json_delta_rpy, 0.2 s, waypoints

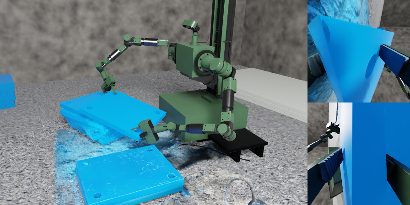R 540 -341 264, -17 79 -59, 39 -50 -78, 60. L 501 173 142, 60 -67 -43, 34 -27 90, 79. Camera 938 1742 965, -32 -88 -34, -94 34 0

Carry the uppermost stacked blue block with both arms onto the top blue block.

{"right": {"position": {"x": 0.2, "y": -0.3, "z": 0.6}, "rotation": {"roll": -0.2, "pitch": -0.3, "yaw": 0.1}, "grip": 0.91}, "left": {"position": {"x": 0.2, "y": 0.0, "z": 4.8}, "rotation": {"roll": 0.3, "pitch": 0.1, "yaw": 0.0}, "grip": 0.78}}
